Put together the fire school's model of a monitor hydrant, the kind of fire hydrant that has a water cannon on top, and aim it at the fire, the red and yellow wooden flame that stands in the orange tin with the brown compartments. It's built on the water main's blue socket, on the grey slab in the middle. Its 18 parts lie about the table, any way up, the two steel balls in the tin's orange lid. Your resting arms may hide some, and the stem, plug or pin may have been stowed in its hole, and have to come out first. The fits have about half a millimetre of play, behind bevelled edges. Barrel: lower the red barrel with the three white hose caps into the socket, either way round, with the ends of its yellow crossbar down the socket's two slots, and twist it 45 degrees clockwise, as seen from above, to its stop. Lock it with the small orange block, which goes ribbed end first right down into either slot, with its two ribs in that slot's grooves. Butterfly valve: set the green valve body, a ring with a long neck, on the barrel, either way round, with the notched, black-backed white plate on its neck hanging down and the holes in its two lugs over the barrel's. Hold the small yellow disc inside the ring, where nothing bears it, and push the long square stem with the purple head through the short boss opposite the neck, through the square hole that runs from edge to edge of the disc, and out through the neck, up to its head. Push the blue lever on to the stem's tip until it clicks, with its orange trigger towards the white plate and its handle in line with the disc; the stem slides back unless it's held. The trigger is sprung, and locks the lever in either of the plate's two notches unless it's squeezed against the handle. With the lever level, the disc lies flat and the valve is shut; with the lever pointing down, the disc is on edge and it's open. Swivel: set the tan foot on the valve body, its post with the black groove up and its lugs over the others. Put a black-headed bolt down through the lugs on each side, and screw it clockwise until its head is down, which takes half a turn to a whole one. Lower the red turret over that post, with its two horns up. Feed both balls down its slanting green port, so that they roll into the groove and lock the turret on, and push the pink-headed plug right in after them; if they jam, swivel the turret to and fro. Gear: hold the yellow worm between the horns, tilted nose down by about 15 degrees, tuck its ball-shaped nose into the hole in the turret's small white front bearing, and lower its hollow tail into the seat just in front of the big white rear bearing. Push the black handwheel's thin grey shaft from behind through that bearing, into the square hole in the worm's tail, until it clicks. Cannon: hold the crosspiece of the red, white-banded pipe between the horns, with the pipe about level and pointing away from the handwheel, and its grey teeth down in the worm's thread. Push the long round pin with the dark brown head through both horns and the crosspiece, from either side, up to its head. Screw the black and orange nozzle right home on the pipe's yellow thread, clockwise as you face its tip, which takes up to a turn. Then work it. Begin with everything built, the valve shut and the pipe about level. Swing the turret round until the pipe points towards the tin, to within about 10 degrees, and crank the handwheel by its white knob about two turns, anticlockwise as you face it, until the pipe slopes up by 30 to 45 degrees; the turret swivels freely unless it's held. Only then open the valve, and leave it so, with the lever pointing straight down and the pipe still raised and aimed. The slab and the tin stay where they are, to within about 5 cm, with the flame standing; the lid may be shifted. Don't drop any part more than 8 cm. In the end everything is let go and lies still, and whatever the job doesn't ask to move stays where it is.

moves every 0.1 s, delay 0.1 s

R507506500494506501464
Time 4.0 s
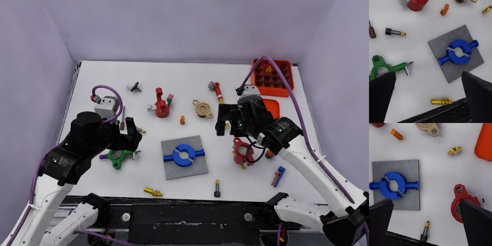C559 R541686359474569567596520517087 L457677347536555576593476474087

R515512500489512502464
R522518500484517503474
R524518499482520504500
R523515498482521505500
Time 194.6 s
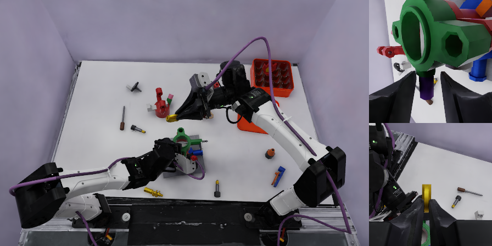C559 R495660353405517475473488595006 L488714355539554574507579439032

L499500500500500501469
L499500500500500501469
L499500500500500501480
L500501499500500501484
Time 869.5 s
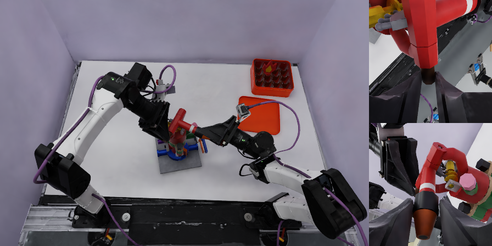C559 R515681352414483547505591541033 L489680344564576490568437462017

R500502500494499501506 L501500489498504499490
R500504500490499502500 L501500489498504499490
R500505499485498503500 L501500489498504499490
R500506500482498504500 L501500489498504499490
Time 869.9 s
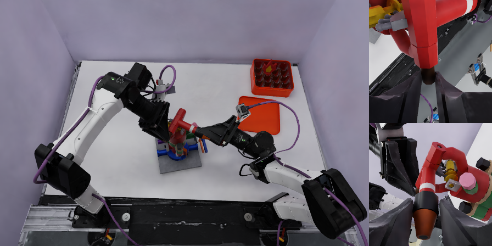C559 R515681352414484548504592538033 L489680344564576490568437462017

R500505500478498505500 L501500489498504499490
R499505499476498506500 L501500489498504499490
R499505499473498506500 L501500489498504499490
R500505500470498507500 L501499489498504499490
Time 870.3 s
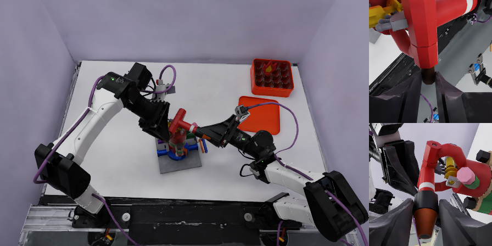C559 R515681352414488549500597525033 L489680344564576490568437462017

R500506500469498508500 L501500489498504499490
R500506500468497508500 L501500489498504499490
R500505500470497508500 L501500489498504499490
R499503499473497508500 L501500489498504499490
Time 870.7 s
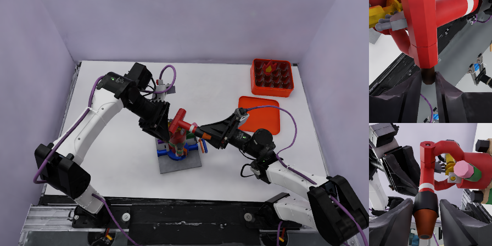C559 R516681352414493551495600505034 L489680344564576490568437462017

R499503498479497506500 L501500490498504499490
R498502498484498504500 L501500489498504499490
R499502498489498503500 L501500489498504499490
R499502499491498502500 L501500489498504499490
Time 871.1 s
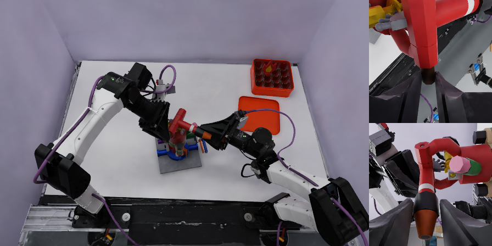C559 R516682352414497551491599491035 L489680344564576490568437462017

R499502498493498502500 L501500489498504499490
R499502498494498502500 L501500489498504499490
R499502498495499501500 L501500489498504499490
R499501499496499501500 L501500489498504499490
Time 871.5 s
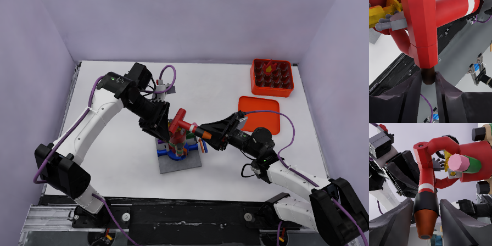C559 R516682352414498551489599486034 L489680344564576490568437462017

L501500489498504499490
L501500489498504499490
L501500489498504499490
L501500489498504499490
